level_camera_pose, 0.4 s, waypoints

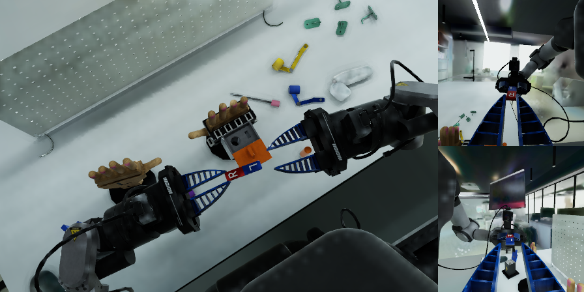R 100 707 122, -91 -26 -33, -35 0 94, 31. L 5 713 84, 86 -34 38, 37 -8 -92, 15. Camera 1055, 0 98 20, 100 0 0
R525677280409474467465500594031 L501678271586466538537492408015

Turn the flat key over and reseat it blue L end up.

R517678277409472468466501594032 L501678271586466538538492408000
